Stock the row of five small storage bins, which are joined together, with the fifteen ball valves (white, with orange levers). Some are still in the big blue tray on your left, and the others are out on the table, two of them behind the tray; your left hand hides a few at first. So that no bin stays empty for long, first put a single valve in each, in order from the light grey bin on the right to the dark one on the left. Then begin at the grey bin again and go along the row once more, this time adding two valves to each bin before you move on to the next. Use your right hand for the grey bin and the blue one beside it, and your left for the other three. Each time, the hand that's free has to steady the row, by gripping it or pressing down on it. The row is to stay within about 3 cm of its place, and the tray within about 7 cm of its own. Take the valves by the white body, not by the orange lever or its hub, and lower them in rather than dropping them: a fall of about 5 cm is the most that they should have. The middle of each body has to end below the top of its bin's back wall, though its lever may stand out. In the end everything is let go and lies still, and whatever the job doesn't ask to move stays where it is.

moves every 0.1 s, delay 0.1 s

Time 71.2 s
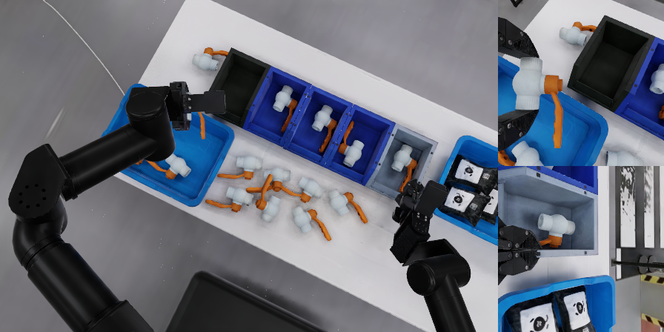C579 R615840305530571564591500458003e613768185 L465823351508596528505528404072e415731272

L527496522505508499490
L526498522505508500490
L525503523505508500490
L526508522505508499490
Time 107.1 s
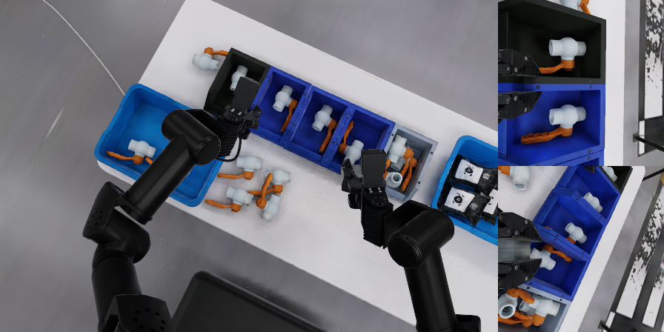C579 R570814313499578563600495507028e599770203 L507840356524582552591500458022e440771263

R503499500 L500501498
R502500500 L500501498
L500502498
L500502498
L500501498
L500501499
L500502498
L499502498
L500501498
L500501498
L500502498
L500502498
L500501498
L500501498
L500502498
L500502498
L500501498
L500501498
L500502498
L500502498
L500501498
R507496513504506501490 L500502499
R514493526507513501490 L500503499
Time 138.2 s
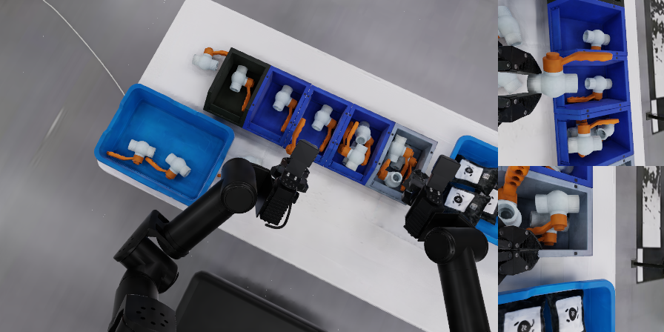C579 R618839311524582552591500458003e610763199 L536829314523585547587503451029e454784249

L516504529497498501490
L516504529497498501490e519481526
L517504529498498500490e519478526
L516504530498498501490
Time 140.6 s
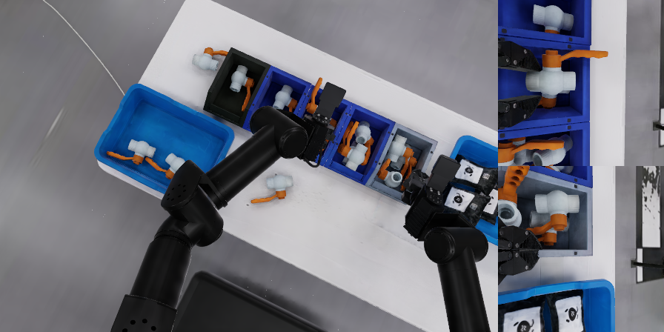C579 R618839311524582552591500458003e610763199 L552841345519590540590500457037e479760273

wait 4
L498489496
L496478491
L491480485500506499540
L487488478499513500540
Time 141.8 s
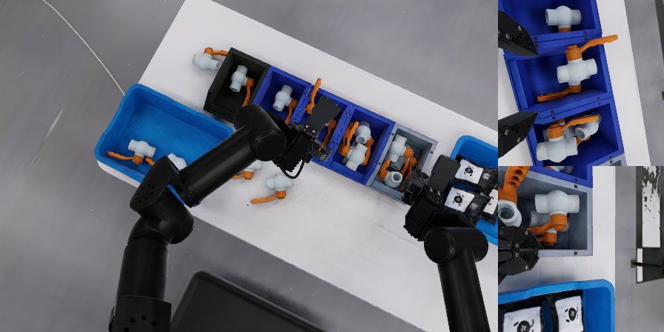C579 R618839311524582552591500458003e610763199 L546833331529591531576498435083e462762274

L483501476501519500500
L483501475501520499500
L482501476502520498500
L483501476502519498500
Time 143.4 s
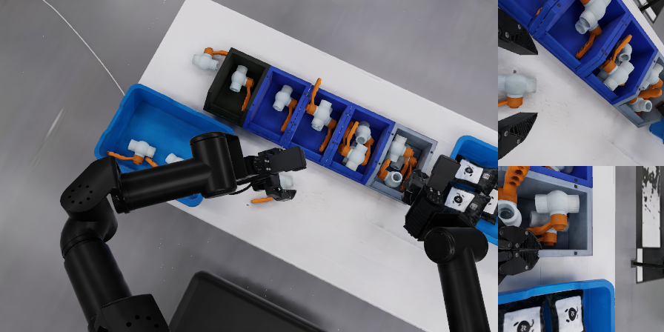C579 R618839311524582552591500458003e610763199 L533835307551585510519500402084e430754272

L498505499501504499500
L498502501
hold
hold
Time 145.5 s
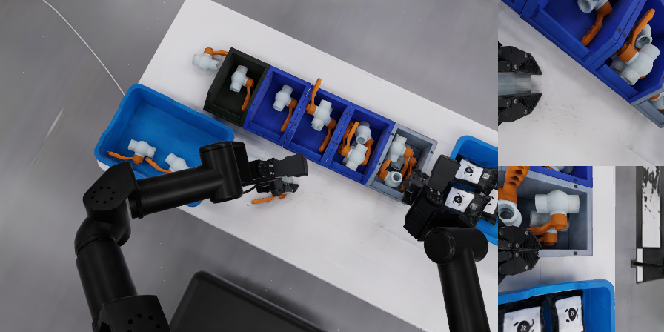C579 R618839311524582552591500458003e610763199 L536852307552585507513500401028e436760271

L501487499
L501474498
L503462502501497499490
L502459502501493500490e493496500
L504462505501488500490e499504497
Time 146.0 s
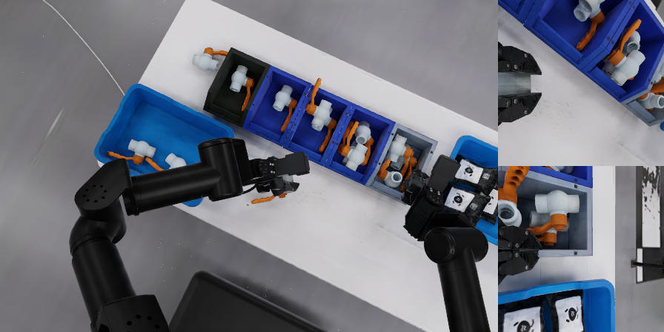C579 R618839311524582552591500458003e610763199 L536842307551586509517501401028e434758272

L507467508502484499490
L509473512502483499490
L510476516502482499490
L511479520502482498490
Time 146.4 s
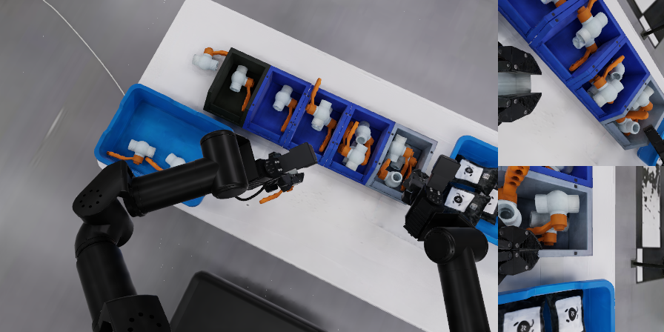C579 R618839311524582552591500458003e610763199 L537830312546585524540504408028e436761271

L511482521502482497490
L510483522503482496490
L510484521503482495490
L507491512501490497490
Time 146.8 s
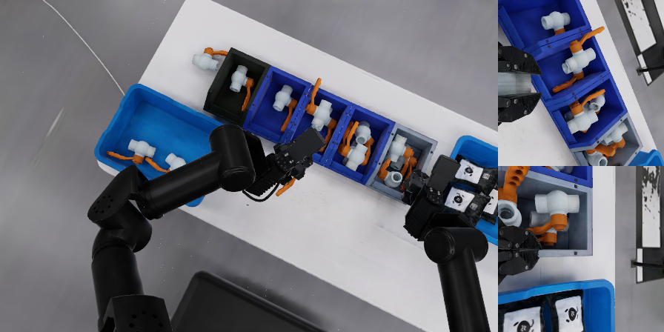C579 R618839311524582552591500458003e610763199 L541822322541582540563507422028e443766269

L503497502
L500499500
L501499499
hold
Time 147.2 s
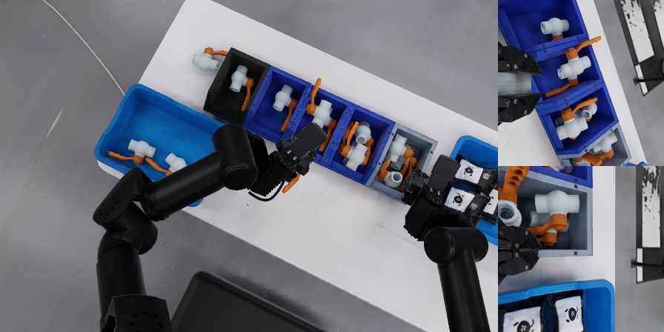C579 R618839311524582552591500458003e610763199 L542821324540581543567506426028e446768268

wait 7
L505505512502494498490
L511510523503487496490
L512514526503485495490
L512514526503485495490
L510515527504485495490
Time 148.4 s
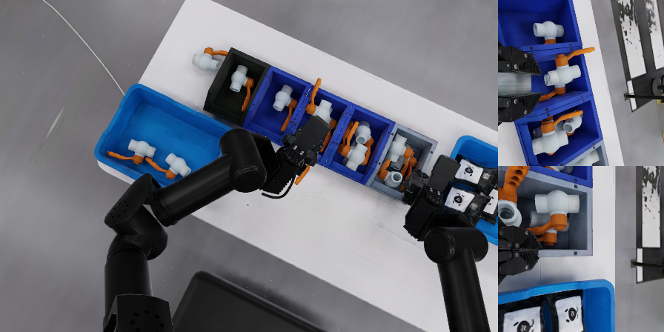C579 R618839311524582552591500458003e610763199 L546824333537576553579505439028e451772266

L511515524503487494490
L506511514502492497490
L504510511502494498490
L505510513502494497490
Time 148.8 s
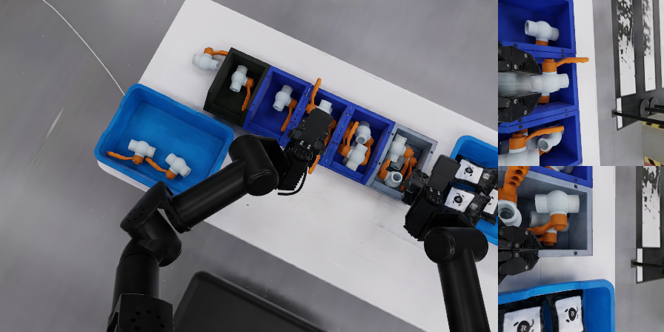C579 R618839311524582552591500458003e610763199 L550828342532571562588501452028e458775263

L504511510501495497490
L503510506501497499490
L502509505
L502508503
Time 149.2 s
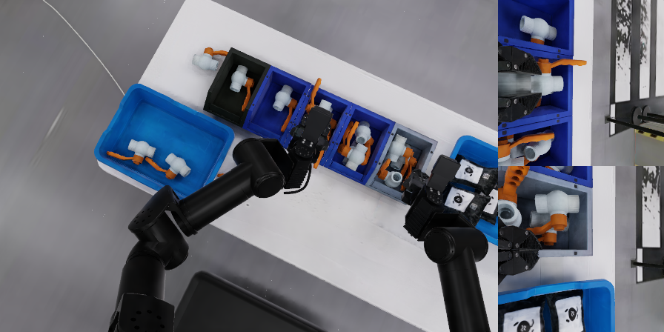C579 R618839311524582552591500458003e610763199 L551832345531570565591500458028e461776262

L501505504
L501506502
L500506502
L500507501
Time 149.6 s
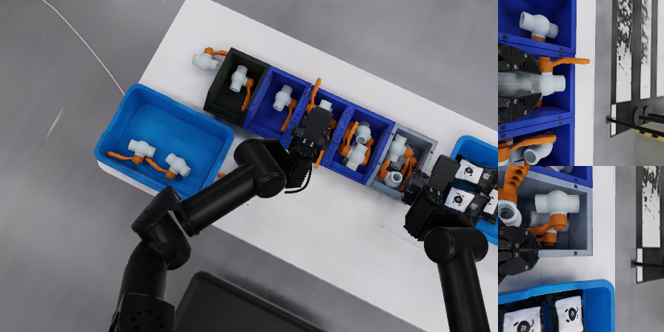C579 R618839311524582552591500458003e610763199 L552835346531570565591500458028e462776261

L500504501
L500503500500500500514
L500502500500500500510
L499502500500500500508
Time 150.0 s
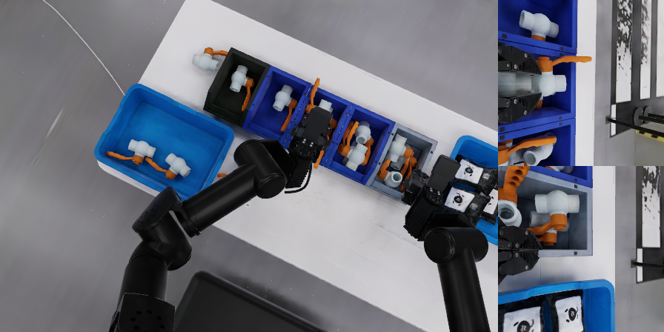C579 R618839311524582552591500458003e610763199 L552836346531569565591499458032e463776261

hold
hold
hold
hold
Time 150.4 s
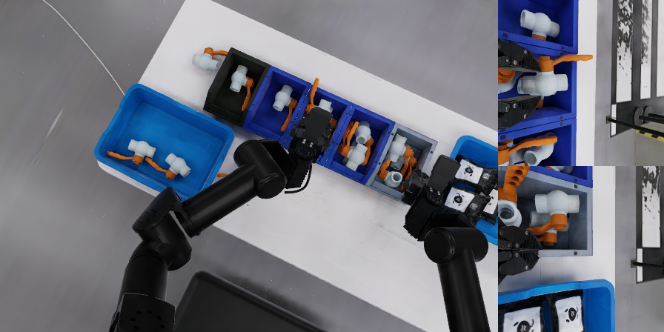C579 R618839311524582552591500458003e610763199 L552836346531569565591499458037e463776261

hold
hold
hold
L496490500
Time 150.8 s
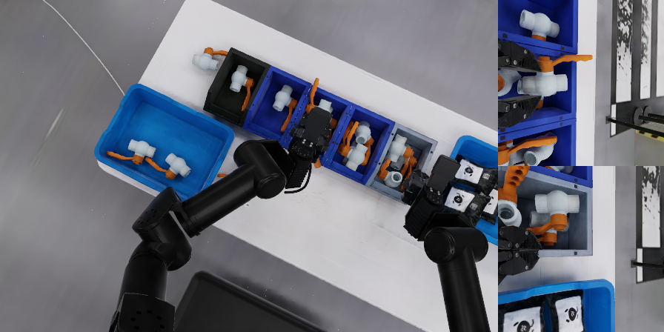C579 R618839311524582552591500458003e610763199 L552836346531569565591499458037e462776261

L492480499500501501500
L483480506501500500474
L475486511501498500474
L468494513501496500481
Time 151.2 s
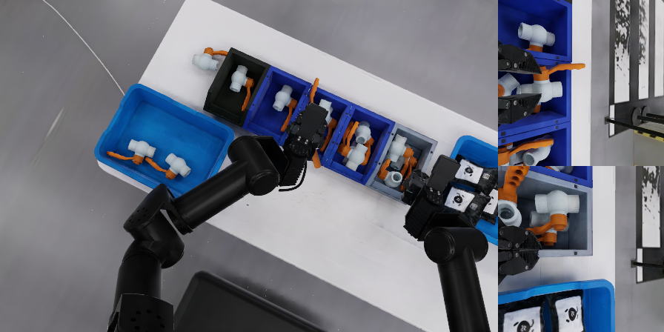C579 R618839311524582552591500458003e610763199 L547830347530569566591500458024e457775262

L469497514501496500494
L469500514501497500500
L470499514501497499500
L469499515501496499500
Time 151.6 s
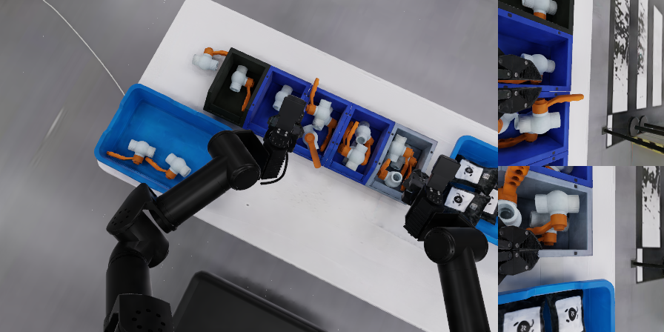C579 R618839311524582552591500458003e610763199 L534829353527568568593501462012e449775262

L469499515501496500500
L469499514501496500500
L469499514501496499500e487501495
L469500514501496499500e488501494
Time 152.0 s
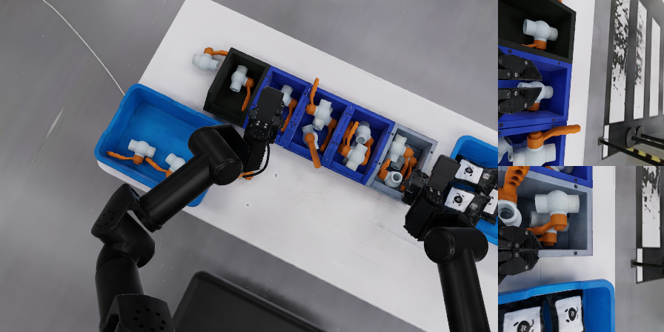C579 R618839311524582552591500458003e610763199 L521829359523567571595502467012e443774261

L468500514501496500500
L468499515501497500500
L468499516502496500500
L468500516502496500500
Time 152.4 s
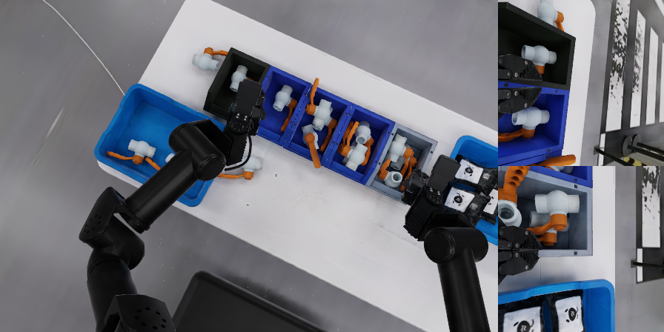C579 R618839311524582552591500458003e610763199 L508829364520565573596502472012e437773260

L469501514501496499500
L467500515501496500500
L467500515501496500500
L468499516502496499500
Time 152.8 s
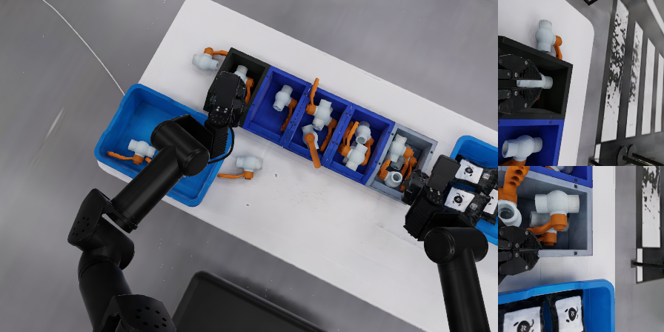C579 R618839311524582552591500458003e610763199 L495829370517564575597502477012e432771259

L467500515502496499500
L467501515501496500500
L467500515501496500500
L468498516502496500500e496500497
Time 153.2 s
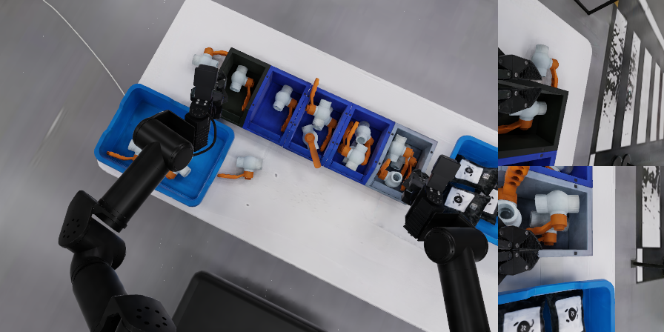C579 R618839311524582552591500458003e610763199 L483829376514562577598501482012e429769259

L467499515502496500500e497501497
L469503514501496499500
L471503515501497499500
L480501511
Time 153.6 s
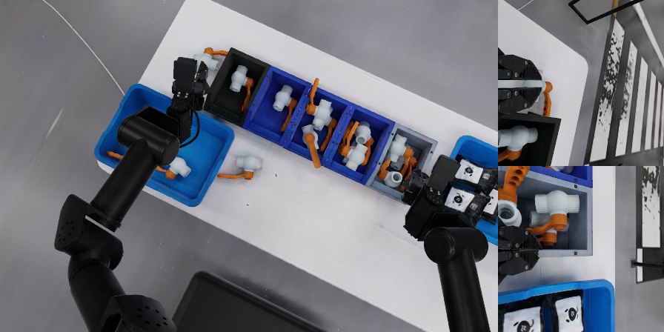C579 R618839311524582552591500458003e610763199 L470829382510560579599501486012e427769258

L486502511502498500500
L488504512502498499500
L490507509
L495506508500498500500
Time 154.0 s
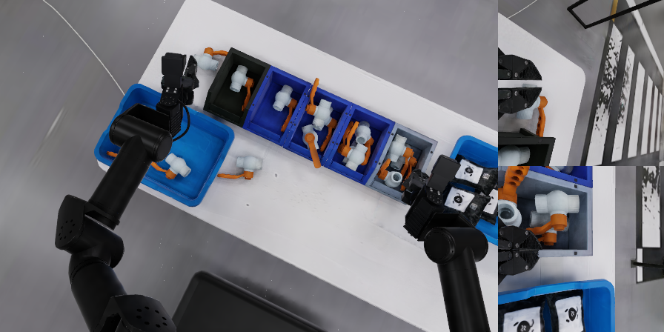C579 R618839311524582552591500458003e610763199 L463831386509558581599501489012e428768260

L499507507
L501507506
L499505505501499499500
L501504505
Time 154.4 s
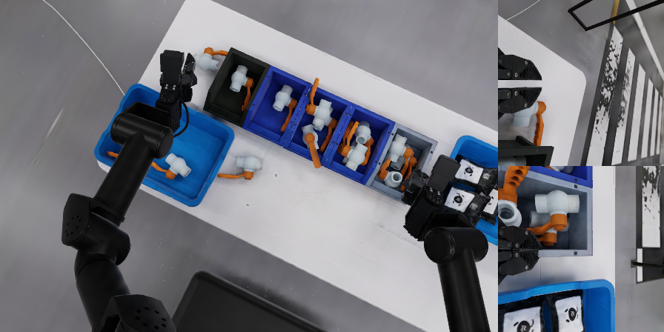C579 R618839311524582552591500458003e610763199 L462833389507558581600501491012e431769261

L502506504
L502505505
L502504504
L502502502
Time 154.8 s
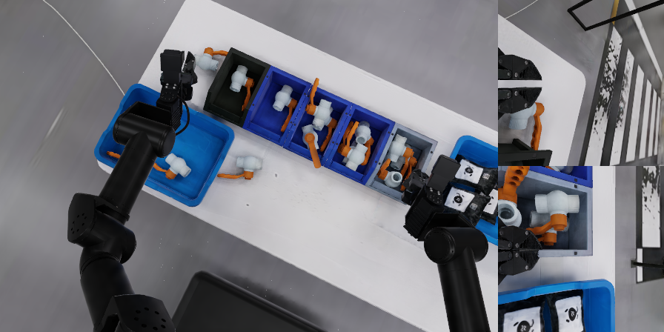C579 R618839311524582552591500458003e610763199 L462836391507557582600500491012e434769262

hold
hold
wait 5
L501506508500499500500
L501512515
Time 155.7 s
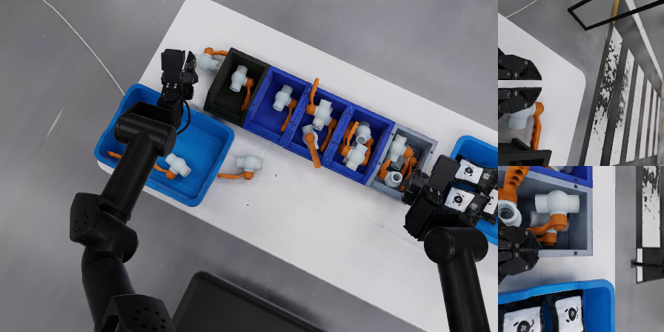C579 R618839311524582552591500458003e610763199 L463836392507557582600500491012e436769264

L502515516
L500514516
L500513510500498500500
L499511506
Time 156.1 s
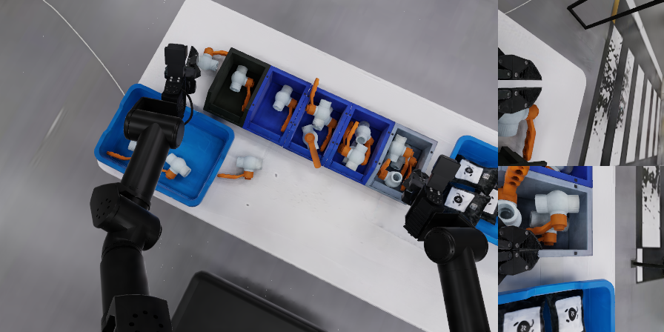C579 R618839311524582552591500458003e610763199 L463842398507557582600500492012e448766270

L498510503
L498507502
L498503498499500500500e511492506
L498503498498501500500
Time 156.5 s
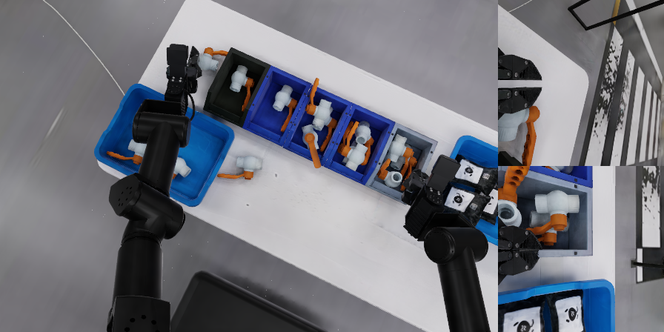C579 R618839311524582552591500458003e610763199 L463845399506557582600500492012e459761275

L498502499
hold
hold
L498501500
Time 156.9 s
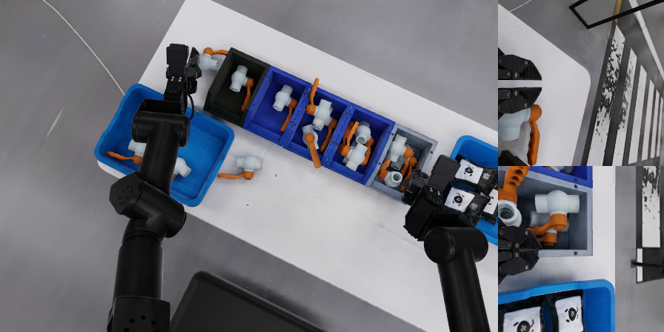C579 R618839311524582552591500458003e610763199 L463846398507558581600500491012e460760276

L498501499
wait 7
L500499498498502500500
L500499495497503500500
L500497494497503501500
L500498492496504501500
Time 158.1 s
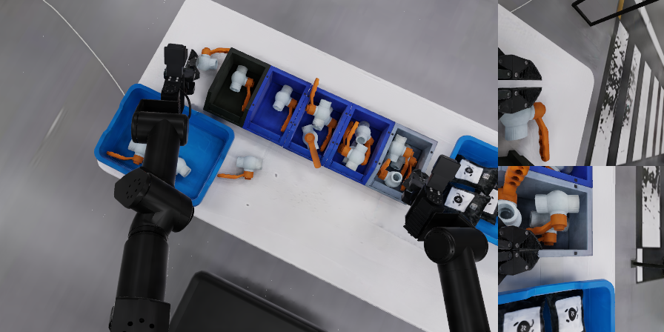C579 R618839311524582552591500458003e610763199 L463846397509561579599500488012e464755279

L499499490495505501500
L499500488494505501500
L499501487493506501500
L500500486493506502500
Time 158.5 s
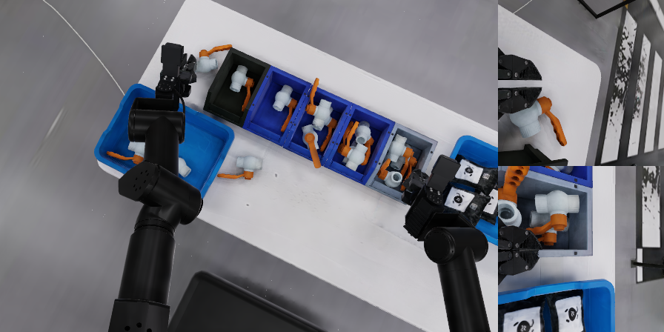C579 R618839311524582552591500458003e610763199 L463846392515567573598499481012e469748281

L499501486494506502500
L500501486494506502500
L499495488496505503500
L499488491498505503500
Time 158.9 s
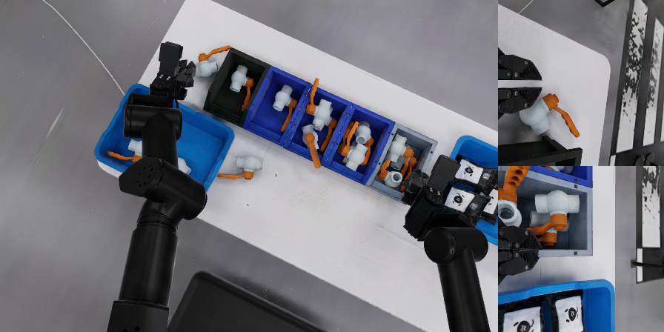C579 R618839311524582552591500458003e610763199 L462845387519573566596500473012e472743283

L502483494500509504536
L504482494501512506536
L507486490501514507527
L509488489500514506510
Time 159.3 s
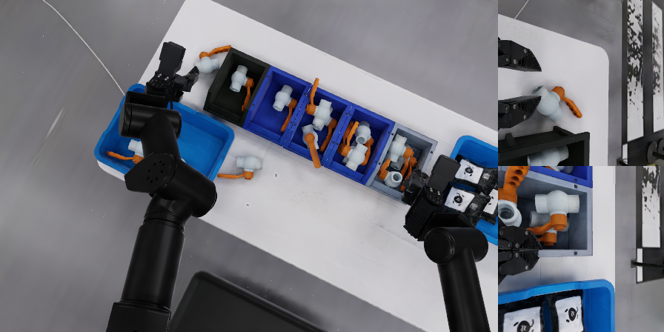C579 R618839311524582552591500458003e610763199 L463840383523574563591506459042e477738284

L507493491500510505500
L505495495501507503500
L506497495501506502500e500493501
L505496495501506503500e500492502
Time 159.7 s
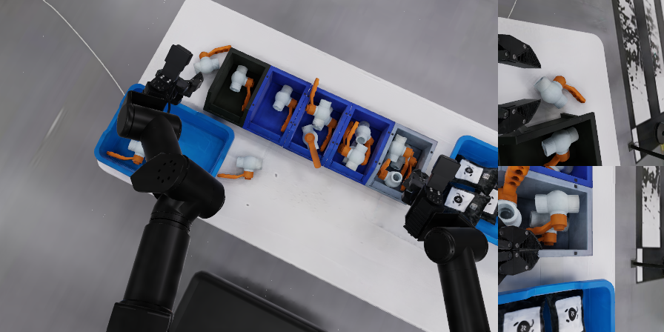C579 R618839311524582552591500458003e610763199 L466837380527576559584511447048e480736283

L506495496501506502500
L504498497500504501500
L502499499
hold
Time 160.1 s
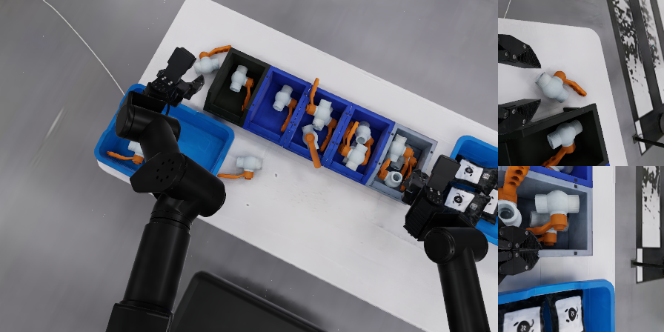C579 R618839311524582552591500458003e610763199 L467836379529576558580514442048e481734283

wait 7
L503501502502506504509
L506501504505513508509
L506504505506516510507
L503508504506516511500
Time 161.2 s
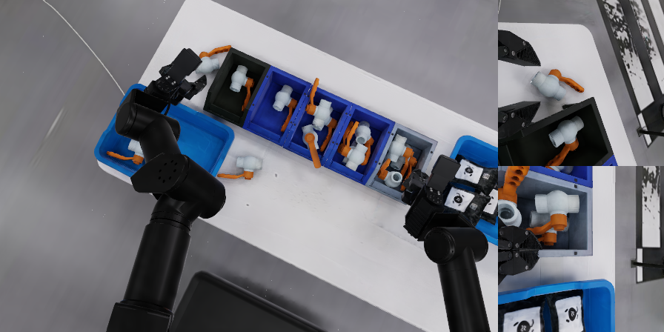C579 R618839311524582552591500458003e610763199 L469836380531576558571522434055e480737283

L501516507505511508500
L501524509503506504500
L501527509501502502500
L501526509
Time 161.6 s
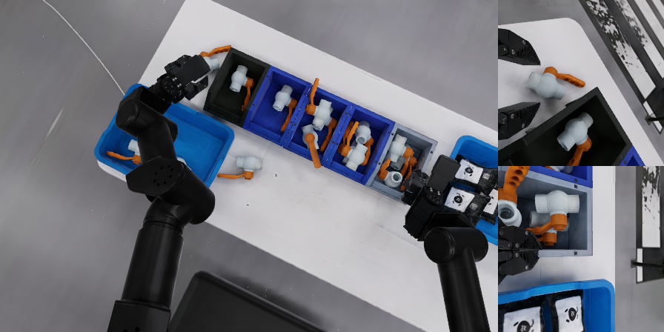C579 R618839311524582552591500458003e610763199 L470842383531575558559533426056e475746281

L503520508
L503516506
L503508501499501499495
L502503497498501499495
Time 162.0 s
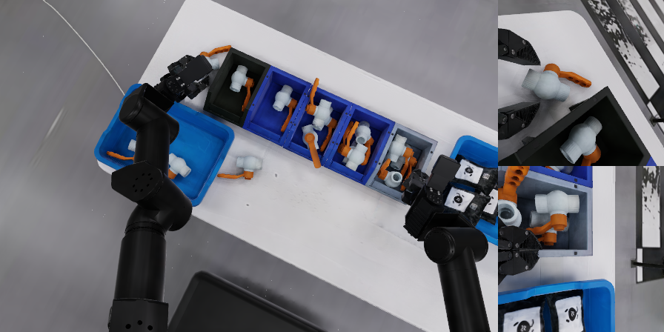C579 R618839311524582552591500458003e610763199 L471850386531576558559533426056e464754279

L501500497498499499489
L501500497498499498491
L503500496498500498486
L502500496498499499490
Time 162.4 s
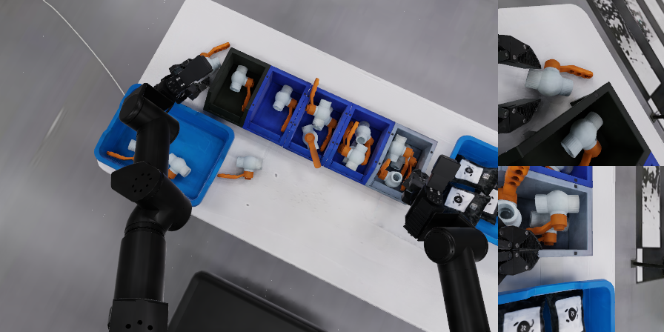C579 R618839311524582552591500458003e610763199 L471851384532577555559529425045e464754279

L501500498498499499460
L502500500499500499460e497499501
L499500501500500500471
L499500501501500500471
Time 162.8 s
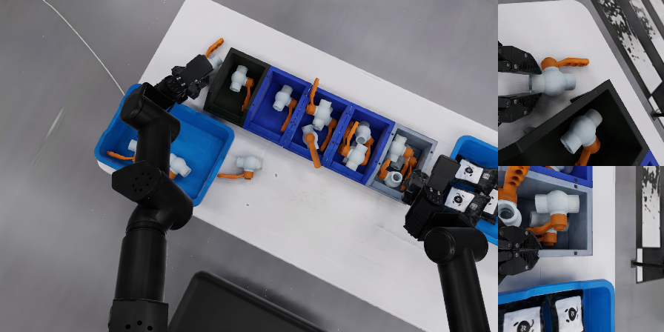C579 R618839311524582552591500458003e610763199 L472851384532578554560527425029e465753280

L499500500501500500471
L499489500
L499477500
L500480503
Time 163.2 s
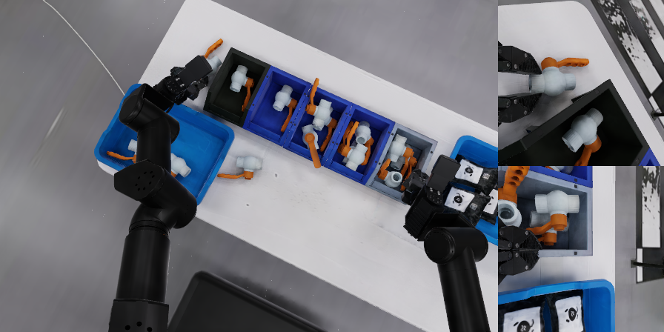C579 R618839311524582552591500458003e610763199 L471849383532578554559527424029e467751280

L500492503
hold
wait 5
L503493507498497500490
L506485514497494500490
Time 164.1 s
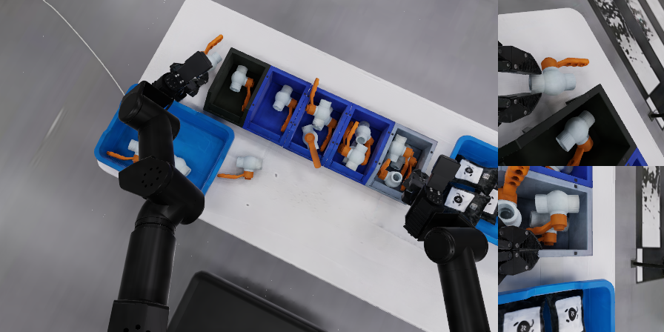C579 R618839311524582552591500458003e610763199 L471845384531578554561527425029e471747282

L512477519499494500490
L511478519499493500490
L512479518498493500490
L511478519498493500490
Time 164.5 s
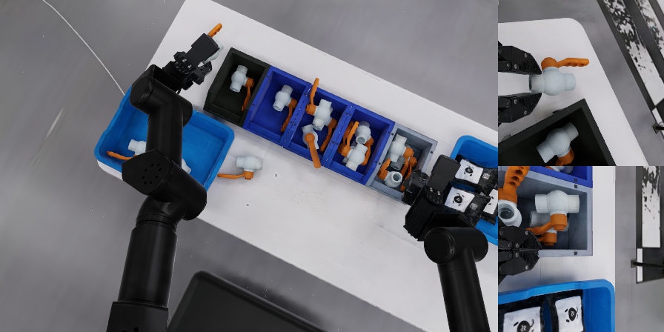C579 R618839311524582552591500458003e610763199 L474839390525581553567525431029e471744283

L510479517499494500490
L509482515499495500490
L510476506497498500490e486498502
L507481500499500499490
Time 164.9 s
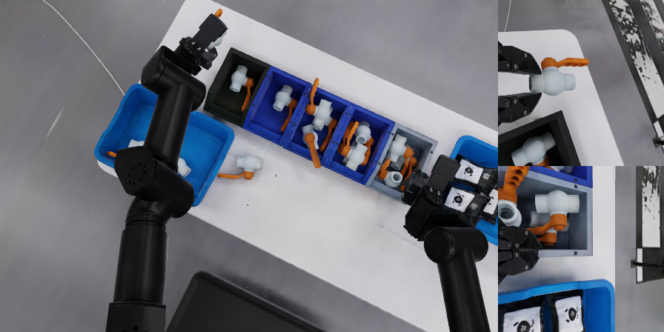C579 R618839311524582552591500458003e610763199 L477831395520583553573523436029e464744283

L505472499
L505469491e460514493
L515458494e477506495
L512472498502501497490
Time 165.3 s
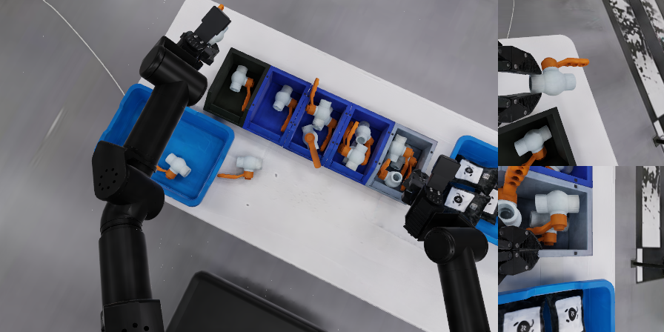C579 R618839311524582552591500458003e610763199 L480820393519583553573524436029e451747282

L502490500
L498502499
hold
hold
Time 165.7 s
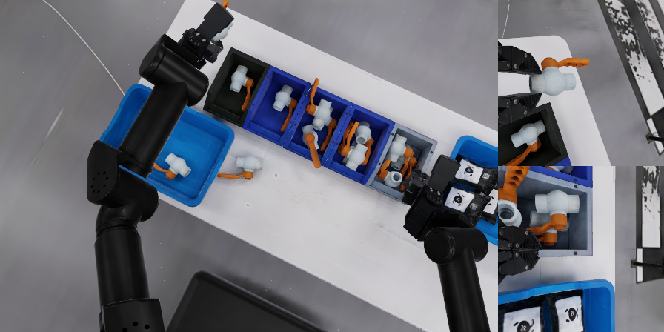C579 R618839311524582552591500458003e610763199 L481815393520582554573524436029e448748281

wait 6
L511497491503501500490
L521495482507502499490
L526497476508504499490
L524499476508504499490
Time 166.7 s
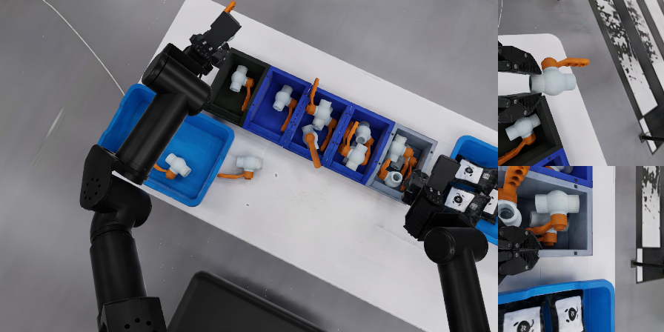C579 R618839311524582552591500458003e610763199 L487813389522578559572528437029e443752278

L525501476508504499490
L524504476508504499490
L523510476508503499490
L523512477509503499490
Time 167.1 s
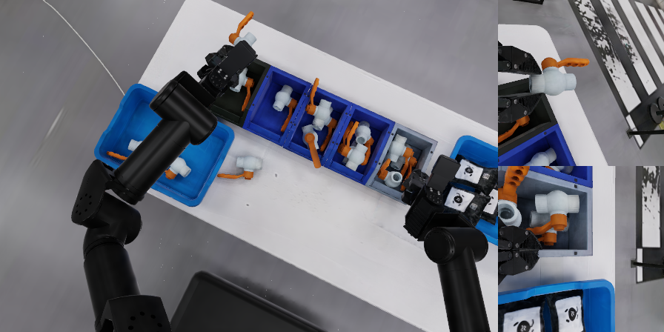C579 R618839311524582552591500458003e610763199 L497813381526569567569535437029e438761271

L524517477508503499490
L522519479508503500490
L520521479508503500490
L521522478508503500490
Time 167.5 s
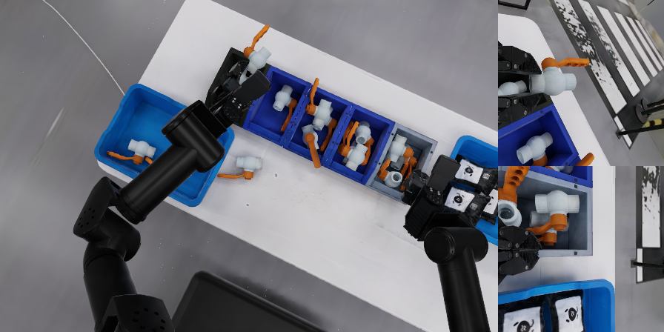C579 R618839311524582552591500458003e610763199 L507818373529559575568542440029e436770263

L521524478508503500490
L521523479508503500490
L519524479508502500490
L518523481508502501490e509517481
